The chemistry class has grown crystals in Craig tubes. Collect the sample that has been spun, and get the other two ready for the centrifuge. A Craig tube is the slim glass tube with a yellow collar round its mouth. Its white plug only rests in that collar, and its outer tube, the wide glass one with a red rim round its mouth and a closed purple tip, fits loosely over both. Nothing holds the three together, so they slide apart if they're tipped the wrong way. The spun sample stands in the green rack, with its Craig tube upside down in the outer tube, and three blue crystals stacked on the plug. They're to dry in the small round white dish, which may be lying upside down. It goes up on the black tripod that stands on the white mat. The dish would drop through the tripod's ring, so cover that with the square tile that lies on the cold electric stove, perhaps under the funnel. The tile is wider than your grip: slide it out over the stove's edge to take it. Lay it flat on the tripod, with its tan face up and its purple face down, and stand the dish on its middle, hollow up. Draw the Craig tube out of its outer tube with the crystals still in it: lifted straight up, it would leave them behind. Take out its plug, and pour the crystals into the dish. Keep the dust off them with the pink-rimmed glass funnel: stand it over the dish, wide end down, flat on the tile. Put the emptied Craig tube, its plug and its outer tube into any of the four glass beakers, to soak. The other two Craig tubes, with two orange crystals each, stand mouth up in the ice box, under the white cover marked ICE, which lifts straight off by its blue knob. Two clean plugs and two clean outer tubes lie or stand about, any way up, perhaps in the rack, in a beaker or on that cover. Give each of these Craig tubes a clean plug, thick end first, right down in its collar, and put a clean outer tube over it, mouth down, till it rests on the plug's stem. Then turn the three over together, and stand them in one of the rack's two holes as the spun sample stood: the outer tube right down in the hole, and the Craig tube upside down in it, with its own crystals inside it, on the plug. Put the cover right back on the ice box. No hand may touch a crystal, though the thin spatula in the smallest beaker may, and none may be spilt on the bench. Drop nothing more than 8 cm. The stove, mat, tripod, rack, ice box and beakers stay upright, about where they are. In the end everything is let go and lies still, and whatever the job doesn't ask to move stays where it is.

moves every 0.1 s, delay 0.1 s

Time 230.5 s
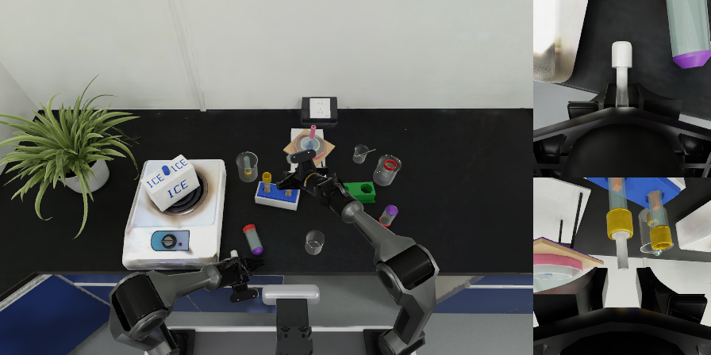C555 R521702397464561571409492461028 L476743337491592537597500523010

R556506460496516511533 L511466511501479481490
R561520461497515507533 L513467514501478479490
R561530462499512503519 L515467519501477477490
R560535464499511500500 L517466522501477476490
R559538464500511499500 L518466525501477476490
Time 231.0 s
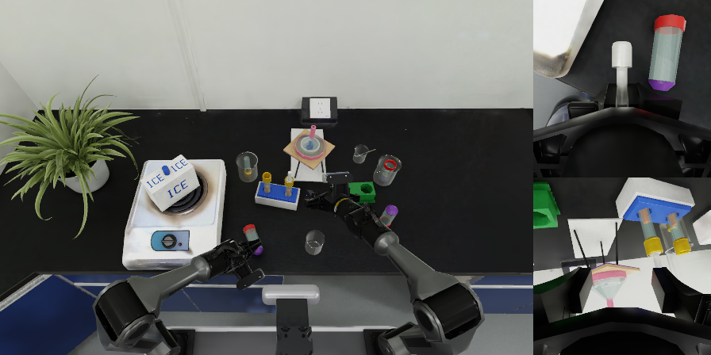C555 R544706379472561574404480480061 L479732342500594535586481548010

R559541464499511498500 L519465528502477475490
R559543465499511498500 L520464530502477475490
R558545465499512497500 L520463532502478474490
R559546466499513496500 L521463533501478474490
R560548468499513495500 L521463534501478474490
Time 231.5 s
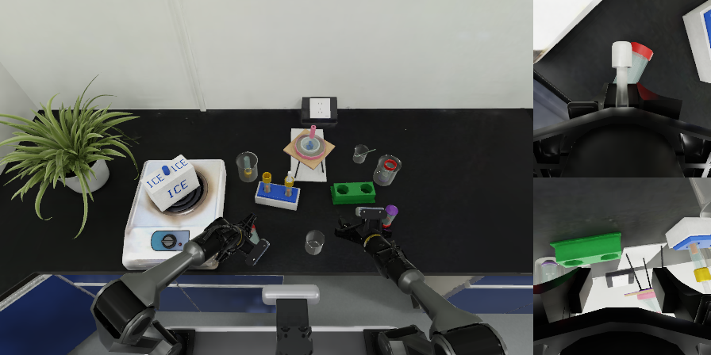C555 R571724360488561578401483498061 L483722353514592536556462574010

R561548479500511494500 L521462535501478473490
R560547489501509494500 L520460536501477473490
R553537511504501493500 L520458537501477472490
R547525529507494493500 L521456538500477471490
R534511535508490493500 L520456536500479472490
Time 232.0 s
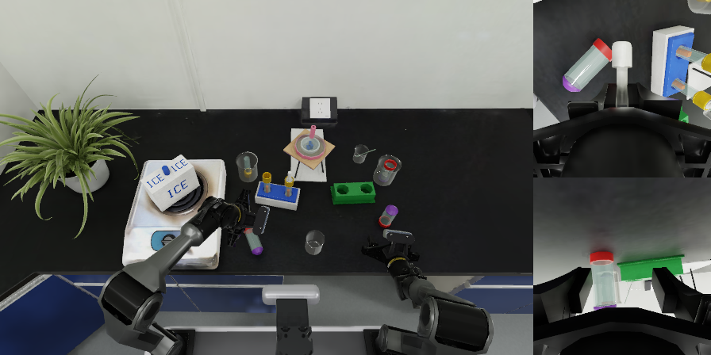C555 R593738357502558581401491509061 L487715365526589538524456587010

R524500535508490494500 L518456533501480473490
R514499522505493496500 L518454533500480472490
R509502512502497498500 L518452535500480471490
R505506505 L519449536499479469490
R504507503 L519446537499479469490
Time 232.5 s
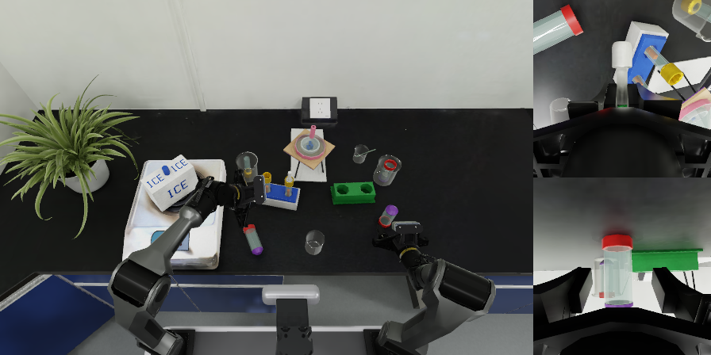C555 R600737366496550586400497497061 L491707377538584539488462592010

R504506502 L519445536498479468490
R504506502 L518443536498480467490
R504506502 L518443535497481467490
R504506502 L518442534497481466490
R505506502 L518443532496482466490
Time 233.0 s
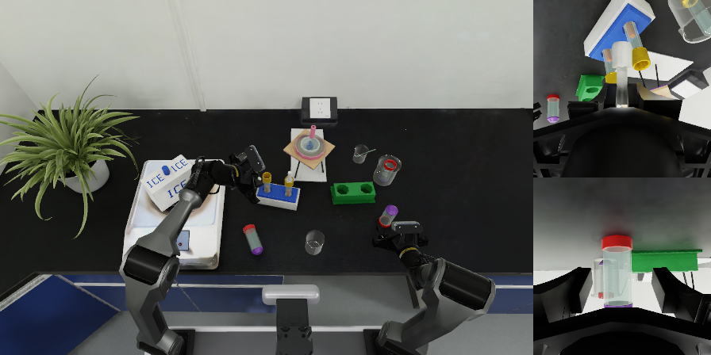C555 R600737366496550586400497497061 L495700390551575541455483587010

R504506502 L517444531496483466490
R504504502 L517447530495484466490
R504504502 L516448528495484465490
R504504502 L515452525494485466490
R503504501 L514455524493486466490
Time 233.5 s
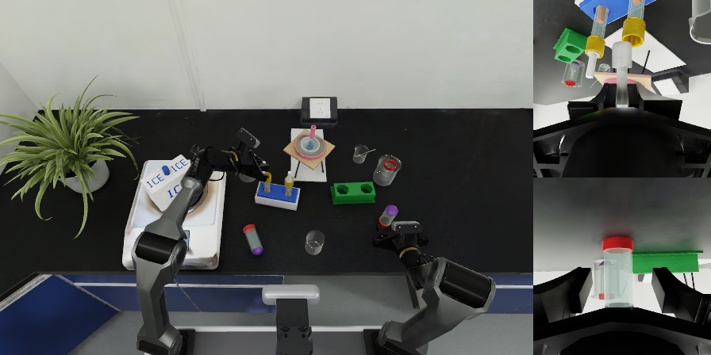C555 R601738367496551586400497497061 L500698403565563541435519573011

R503503501 L510460518498489474490
R503503501 L507463512503491481490
R503503501 L505459507507494486490
R504503501 L504455504509495488490
R503504501 L504453503509496490490
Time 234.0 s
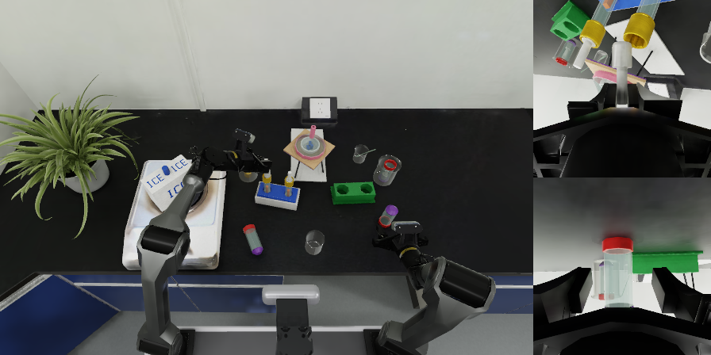C555 R601738367496551586400497497061 L502701407570558542432535565011

R503503501 L504452503509496490490
R503503501 L504451502509496490490
R503502501 L503451502509497490490
R503502501 L504451502509497490490
R503502501 L504451502509497490490
R503502502 L504451502508497490490
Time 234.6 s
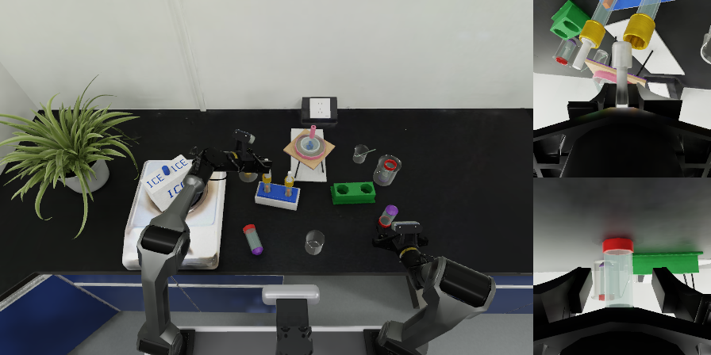C555 R601738367496551586400497497061 L502702407570558542432535565011

R503502501 L504451502508497491490
R503502501 L504451502508496491490
R502502501 L504450501508497490490
R502502501 L504450501509497490490
R502501501 L504450501509497491490
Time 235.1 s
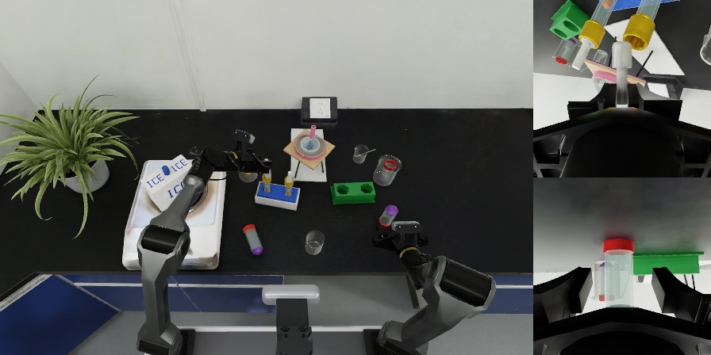C555 R601738367496551586400497497061 L502702407570558542432536564011

R502501501 L504450501509497491490
R502501501 L504450501509497490490
R502501501 L504450501509497490490
R502501501 L504450501509497491490
R502501500 L504450501508497491490
R502502500 L504450501508497490490
R502502500 L504450501508497490490
R502501500 L504450501509497491490
L504450501509497491490
L504450501508497490490
L504450501508497490490
L504450501508497491490
L504450501508497491490
L505450501509497490490
L505451501509497491490
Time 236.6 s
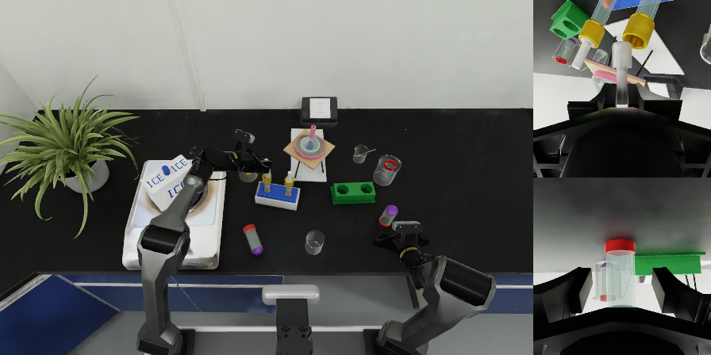C555 R601738367496551586400497497061 L502702407570558542432535565011

L504451501509497491490
L504451501508497490490
L504451501508497490490
L504451501509497491490
L505451501509497491490
L505451501508497490490
L504451501508497491490
L504451501508497491490
L504450501508497490490
L504451501509497491490
L505451501509497491490
L504451501508497490490
L504451501508497490490
L504451501509497491490
L505451501509497491490
L504451501508497491490
L504451501508497491490
L504451501508497490490
L504451501509497491490
L504451501509497491490
L504451501508497490490
L504451501508497491490
L502451501508497491490
L500451501508496491490
L501452502508497491490
L502453503508497491490
L503454503508497491490
L503455504508497491490
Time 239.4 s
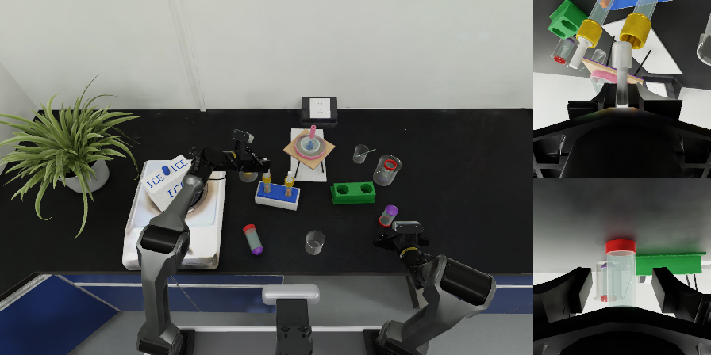C555 R601738367496551586400497498061 L501702408570558542432535564011

L503455504508497491490
L503454505508497491490
L504454505508497491490
L504453505508497491490
L504453505508497491490
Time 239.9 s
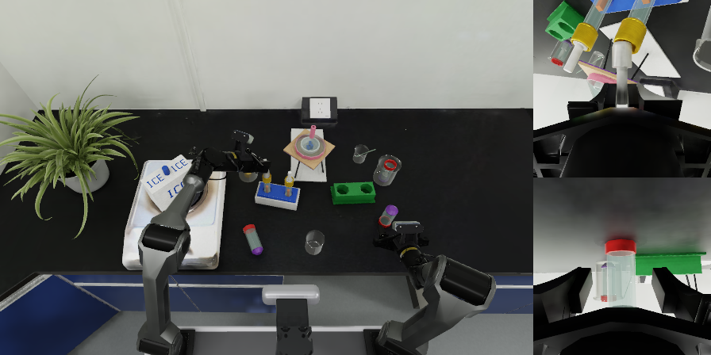C555 R601738367496551586400497498061 L501704409570558542432536563011

L504453505508497491490
L504454503512497492490
L503455500515497493490
L503456499518497494490
L503454499520496494490
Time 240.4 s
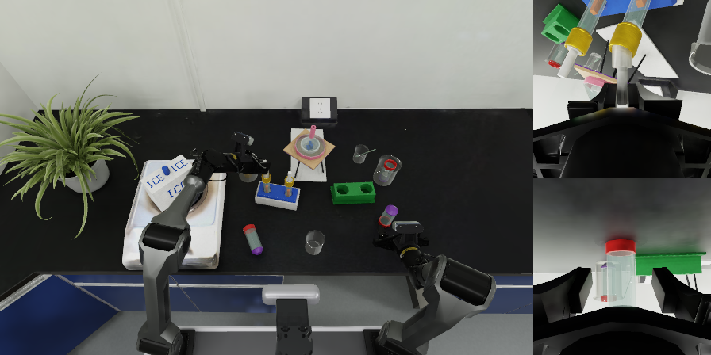C555 R601738367496551586400497498061 L500706409569558544431533565011

L504455498519497494490
L505457497519497495490
L506459495518498495490
L506460495518498495490
L506460496515498494490
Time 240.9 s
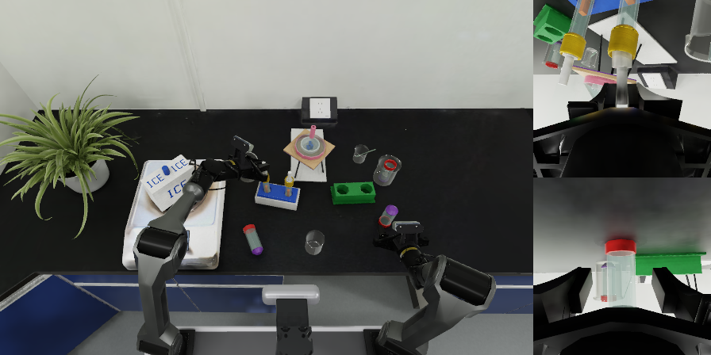C555 R601738367496551586400497498061 L499707408568552552431521569011

L506461496514498494490
L506462495514498495490
L506461496513498495490
L506461497510498494490
L505461498508498493490
